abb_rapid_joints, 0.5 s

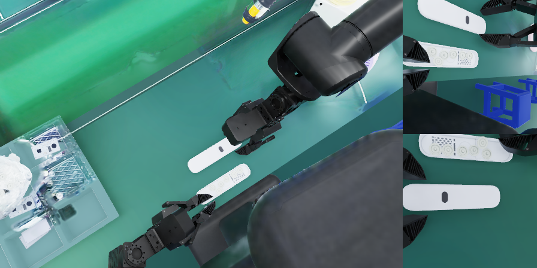R joints 86 -127 -63 -143 -71 49 -4, 233 -70 17, 1 42 -91, 100 -1 1, 47. L joints 47 46 -2 -148 -9 21 -57, 140 71 19, -1 -77 -63, -100 1 0, 9. Camera 166 73 739, 17 -11 -98, -54 -84 0
T_ROB_R: MoveAbsJ [86.0,-126.6,-62.9,-142.9,-70.8,49.4,-3.7], vmax, fine, tool0;
T_ROB_R: g_MoveTo 47.1;
T_ROB_L: MoveAbsJ [46.8,45.8,-2.4,-148.1,-8.8,20.9,-56.7], vmax, fine, tool0;
T_ROB_L: g_MoveTo 8.8;

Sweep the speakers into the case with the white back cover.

T_ROB_R: MoveAbsJ [78.2,-121.2,-66.6,-148.4,-77.2,53.3,0.1], vmax, fine, tool0;
T_ROB_R: g_MoveTo 48.2;
T_ROB_L: MoveAbsJ [51.4,45.2,9.9,-154.3,-3.0,23.3,-62.1], vmax, fine, tool0;
T_ROB_L: g_MoveTo 9.2;
